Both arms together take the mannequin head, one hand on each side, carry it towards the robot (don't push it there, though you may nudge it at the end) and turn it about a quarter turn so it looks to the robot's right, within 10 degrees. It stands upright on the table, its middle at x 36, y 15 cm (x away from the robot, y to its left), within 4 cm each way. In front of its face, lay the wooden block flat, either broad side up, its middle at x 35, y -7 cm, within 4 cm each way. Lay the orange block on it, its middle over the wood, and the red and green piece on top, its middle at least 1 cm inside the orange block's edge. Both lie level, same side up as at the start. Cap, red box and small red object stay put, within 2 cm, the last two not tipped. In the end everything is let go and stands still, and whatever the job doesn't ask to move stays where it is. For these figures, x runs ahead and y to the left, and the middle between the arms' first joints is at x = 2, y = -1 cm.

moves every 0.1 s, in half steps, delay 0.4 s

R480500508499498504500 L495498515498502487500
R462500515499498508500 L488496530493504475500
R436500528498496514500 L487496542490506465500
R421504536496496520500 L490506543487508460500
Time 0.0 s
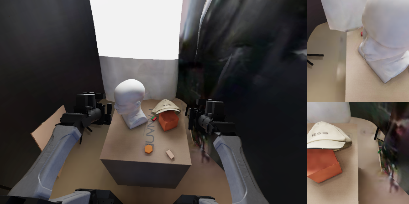C545 R559643353500566575600503497073 L436643363506567574600501491073

R433510533494498519500 L505516525484510464500
R431510532493500523500 L511518518484512464500
R424508533492498525500 L511514518482510463500
R417506536493496527500 L506510521484510464500
R411506537491494535500 L503512524482508458500
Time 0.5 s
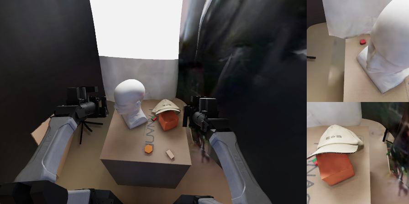C545 R549642357493566575600509502073 L432639370515565575599487491073

R409508536489492541500 L503514524480510456500
R426506529491494535500 L505514516481508460500
R422506528492492539500 L504514520480510458500
R416504528490488543500 L503512522479510453500
R412502533490486549500 L498506531479510447500
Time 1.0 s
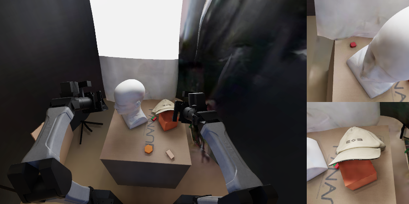C545 R536642363481566573597523505073 L430639377531563571594468488073

R409502534490484551500 L496510532478510445500
R414502527489484553500 L498510531477510442500
R416498526489482555500 L503506530477510442500
R421494525489482555500 L505504531477510440500
R425496524489482553500 L504502533477510440500
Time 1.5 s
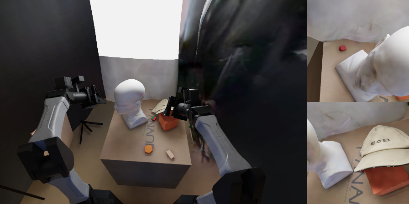C545 R523643369462562568589545509073 L427638386548557567583446486073

R430496522490484551500 L505502535477510440500
R433496520490484551500 L507504538477510440500
R438500518489484549500 L515506538475510440500
R440510517487484548500 L520506542475510440500
R445516514483484545500 L525508546476510444500
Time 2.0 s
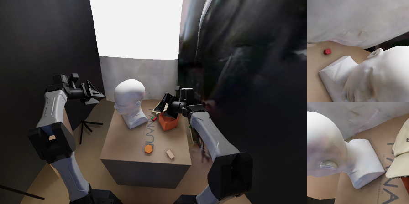C545 R510642374438550560570570513073 L424637396566544561563423487073

R446516512484484543500 L530508552481510448500
R446514510485484541500 L533506548485508455500
R447512508487484540500 L538506544489508463500
R447514508487484540500 L542518541487508469500
R448518506486486537500 L541530543488506471500
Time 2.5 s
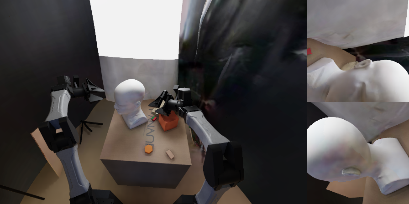C545 R500640379422532554547587516073 L425638406580526554535407494073

R449522507484486537500 L545542544487506475500
R452524506485486535500 L549554545485504474500
R454520506487486536500 L558556548485504476500
R458518506488486532500 L564558548484504478500
R468514502490488526500 L554550542487502481500
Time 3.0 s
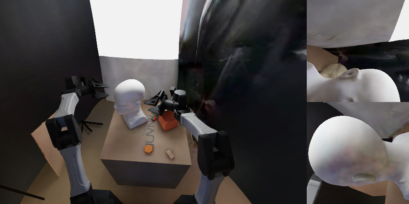C545 R492640383413515547524596515073 L432637414585512551517402496073

R473510500491490522500 L549542539488500484500
R477502501492492518500 L541534536490498486500
R479502502495492517500 L535530534492496487500
R480504504494494513500 L531528533493496489500
R482508503494494511500 L528524530493496489500
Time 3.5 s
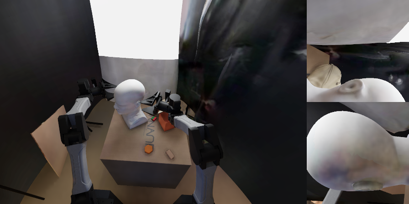C545 R485642385409500541505599511073 L444643421588504547505400499073

R484508503495494509500 L523520526494498492500
R487510502493496508500 L518520523494498494500
R487514502494496506500 L512522521494498494500
R492516499492496504500 L506522514493496496500
R494516498493496502500 L501520511493496496500
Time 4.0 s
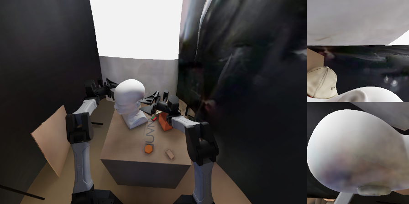C545 R482641386408492538496599511073 L450644425588500547499400501073

R496514499492498499500 L500518506492496498500
R496516499492498499500 L500520506492498498500
R496516499492498499500 L500520506492498498500
R496516499492498499500 L500520506492498498500
R496516499492498499500 L500520506492498498500
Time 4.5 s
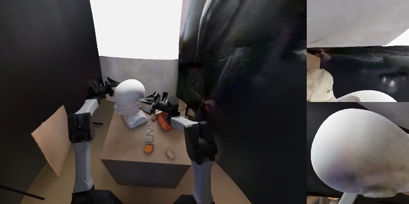C545 R482639386408489537493599512073 L452642426588498547498400499073

R496516499492498499500 L500522506492498498500
R496516499494498500500 L500522506492498498500
R498516499494498500500 L501520504492498498500
R498516499 L499522504492498498500
R497516501 L499522504492498498500
R497516501 L501522504494498500500
R497516501 L501522504492498499500
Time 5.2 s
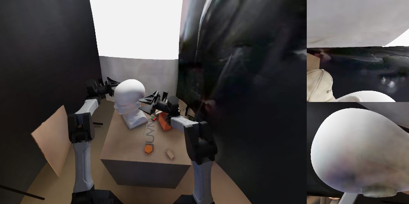C545 R482639386408489537493599511073 L452642427588497547497400500073

R497516501 L501522504492498499500
R497516501 L499522504492498499500
R487522515494498498500 L508514488494498498500
R476528530494496498500 L519506473496496499500
R473522538494498498500 L530504459498500499500
R476514534494502498500 L541482452504506501500
R487504527494508500500 L547458450514516502500
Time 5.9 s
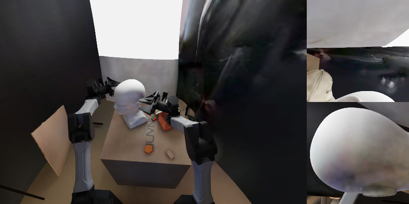C545 R481640386407490537493599510073 L452642427588497548497400500073

R494496532497514501500 L548452448516524503500
R497460516503516503500 L545432431518528504500
R498424499509516505500 L545410412520530504500
R496408486509514505500 L541394398522530505500
R495410488513516504500 L543400405520532504500
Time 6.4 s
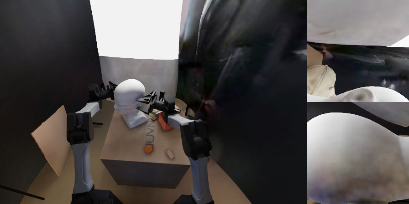C545 R478643390406492534493600506073 L455647423587499549496400506073

R494408486513516504500 L542396400518532504500
R497414484509512505500 L537406392514532502500
R498420479503510505500 L528416381510532503500
R501436492503506505500 L521434370510532503500
R503452503502504507500 L518446365512532502500
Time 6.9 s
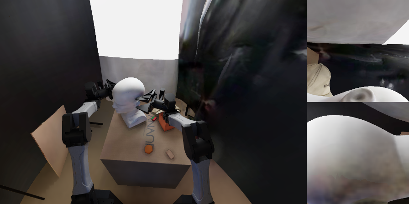C545 R477637386406491533493600506073 L454639418586498551497400502073

R501468511500500506500 L517462361514534502500
R498476518500498506500 L522468360514536502500
R490476518500494506500 L527468357516536503500
R482478515500494506500 L532470355518536504500
R473478504501490504500 L536470356518534504500
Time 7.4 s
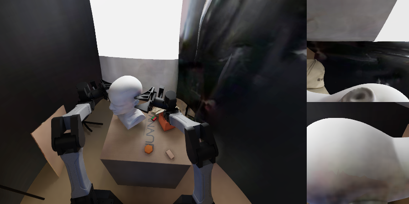C545 R477630380404491527492600504073 L449632408583497556496400501073

R466478495501486504500 L537472359517530505500
R458478487501482503500 L537472365515526505500
R452478480499480502500 L540474370513524504500
R443480469500476500500 L541476379511520504500
R434482458501472498500 L538480386510514503500
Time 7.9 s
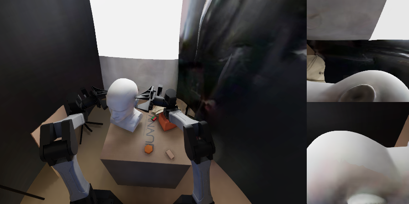C545 R477630381402491518491600500073 L441633394579493561493400498073

R427486453501472498500 L535482391510510503500
R422488450501472496500 L530482398513506504500
R418490447501472496500 L530482405517504507500
R417492444501470496500 L532484407516502509500
R413494437504468495500 L534488412516500509500
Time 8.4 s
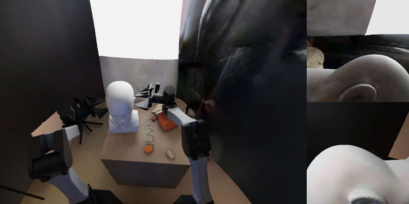C545 R476628382401491509491600498073 L439632378576491564491400496073

R412494428506466496500 L530492419514496509500
R411494417506464496500 L528492431512492508500
R410494408506464496500 L526494439510490507500
R408500401508462494500 L525500449506486506500
R408508393508460494500 L519508462503480503500
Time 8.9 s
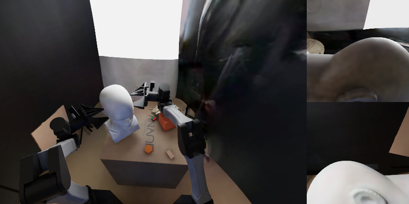C545 R469627383400493504493600494073 L441631361574490567493401493073

R425542400506462496500 L506530487500478500500
R443570410504464495500 L494550511499478496500
R460562420503466497500 L484542531498478493500
R470558423507466498500 L480538536500476494500
R473540420512466502500 L480526536506476496500
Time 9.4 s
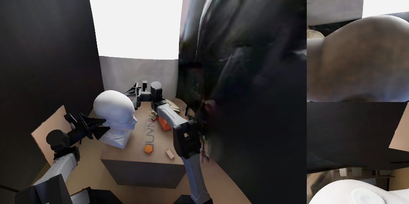C545 R459627379400495499496600493073 L447631345575491566500401486073

R474536423515468505500 L481524532509478499500
R475546427513470504500 L484530531509478499500
R479536449512478502500 L491522516506486500500
R484522470512488502500 L498512506506492502500
R492506487510492501500 L504506495504496501500
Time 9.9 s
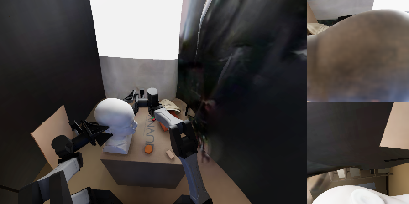C545 R456640378400499500499599486073 L449642343576493565499400491073

R496498499510496501500 L506504487
R501490509510498503500 L509502480500498500500
R507484517510502503500 L511500478500500500500
R510486520508504502500 L508500482
R514478528506504500500 L509492478
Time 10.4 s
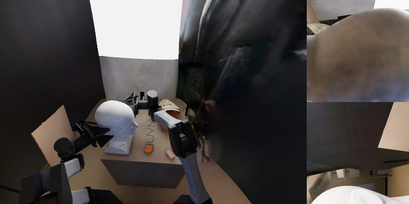C545 R456643378400498499498599489073 L449645343576493565500401489073

R517470533 L510480468495500496500
R517476531 L509486473493500496500
R518490523 L505502483487502494500
R514508515 L499520496482502492500
R510516509 L499522497482502492500
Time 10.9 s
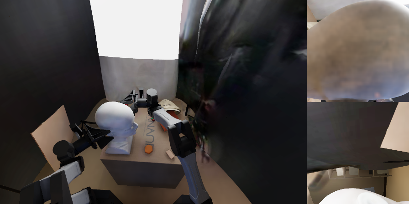C545 R455639379400497498497600493073 L451642339576492564502401484073

R508514509 L499520497485500493500
R508512509 L499518497487500494500
R508512509 L499518496487500494500
R508512509 L499518496487500494500
R508512509 L499518496487500494500
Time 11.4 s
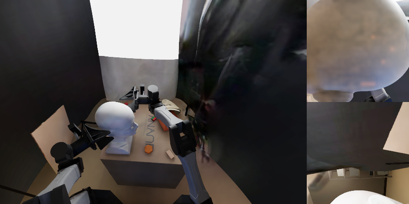C545 R457636381400496499496600493073 L452639337577491564503402483073

R508512509 L499518496489500494500
R506508508 L499518496489500494500
R504504506 L499518496489500494500
L499518496489500494500
L499518496489500494500
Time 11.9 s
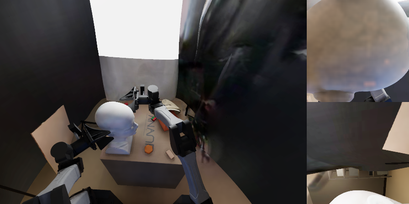C545 R457636382400497499497600493073 L452639337577491564503401484073

L501514498490500497500
L501510498492502498500
L501510498492502498500
L501508498
L501508498
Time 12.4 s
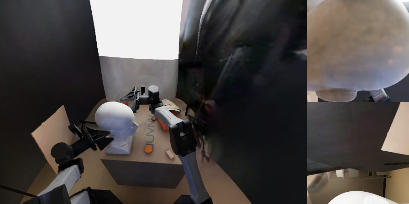C545 R458637382400497499497600493073 L452640336576492564501401485073

L501508498
L501508498
L501508498
L501508498
L501506498
L500504500
L500504500
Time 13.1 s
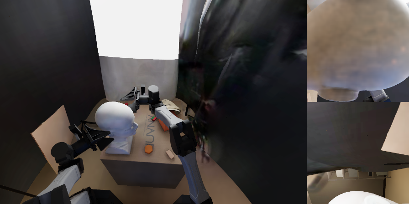C545 R458637383400497499497600493073 L452641336577492564501401487073

hold
hold
hold
hold
hold
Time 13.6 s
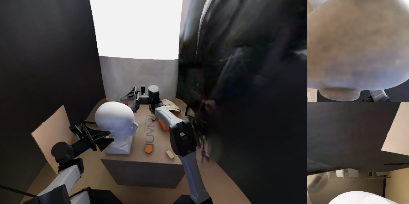C545 R458637383400497499497600493073 L452641336577493564500401489073

hold
R517502512499512502500 L498498499500498500500
R534502524499526502500 L497492497501496498500
R555502530500540500500 L495482496501492498500
R569484535504552499500 L496472494503490499500
R577462514521548492500 L494462494501486498500
R580452494535540484500 L490460497499484496500
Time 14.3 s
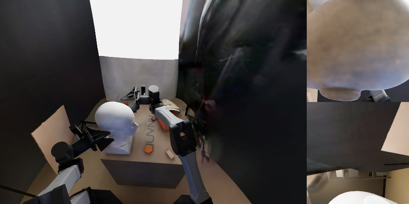C545 R458639383400498501498600493073 L452641336577493564500401489073

R557452487534524486500 L489468503497486495500
R546476473529512480500 L488466505499486496500
R541508463523504474500 L489460503499484496500
R546534448515498465500 L490454499501484496500
R550534442517496461500 L492452498503484497500
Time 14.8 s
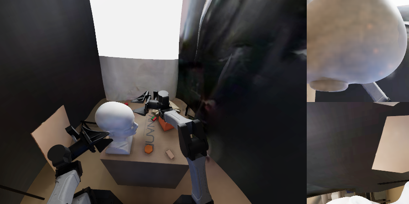C545 R472644386403505525503600492073 L452637333574492567501401487073

R555528440519494460500 L493462502501488496500
R555526434519492460500 L492472504499488496500
R559532428520492458500 L494480504499492496500
R559540427518492456500 L494484504499494497500
R564546424519492454500 L496486505
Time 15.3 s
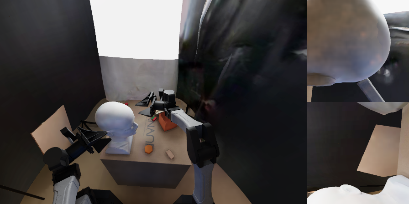C545 R480646381406517528519598505073 L451632332569491572501401486073

R569546423520492452500 L496484505
R553534439516494463500 L496482505504496499500
R555534440517494461500 L496480505506496502500
R558536437520492458500 L497480503508496502500
R549530444515494465500 L497480503508496502500
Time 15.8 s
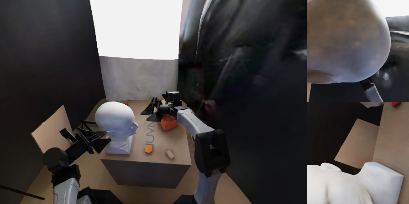C545 R491651370410536526541590518073 L451632332567492574499401490073

R556530442517494461500 L496480505508496502500
R561532440519494460500 L497480503508496502500
R554528448515496465500 L497480503508496502500
R558530443517494461500 L497480503508496502500
R562532444520494458500 L497480503508496502500
